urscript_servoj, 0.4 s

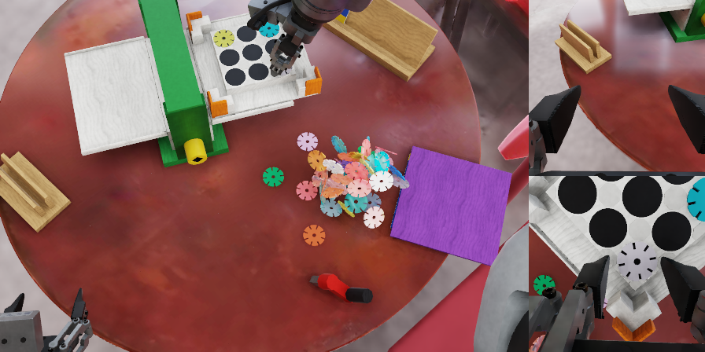R joints -112 -43 39 89 111 -29 -13, 515 -399 121, 24 11 -97, 37 -93 -1, 44. L joints 29 -23 42 -132 -64 16 -31, 418 76 153, 69 -49 -53, -58 -82 0, 74. Camera 93 -8 971, 31 -26 -91, -65 -76 0
servoj([-1.9554, -0.7565, 0.6806, 1.5551, 1.9377, -0.5063, -0.2274]) # right
rq_move(140) # right
servoj([0.4982, -0.4088, 0.7303, -2.3098, -1.1108, 0.2823, -0.5464]) # left
rq_move(62) # left

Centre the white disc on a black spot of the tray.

servoj([-1.9696, -0.7908, 0.6476, 1.5474, 1.9616, -0.4676, -0.2343]) # right
rq_move(142) # right
rq_move(64) # left
